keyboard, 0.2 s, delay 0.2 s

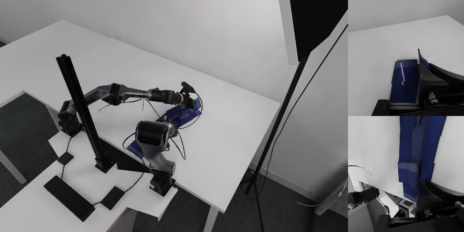R -86 951 749, -35 82 45, 65 56 -52, 12. L 112 919 983, 58 62 52, 64 4 -77, 12. Camera 1002, 1 73 69, 100 -1 0

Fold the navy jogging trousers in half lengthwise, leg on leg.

R> d1 f1 j1 x12 L> d4 f1 s4 i1 e1 x12
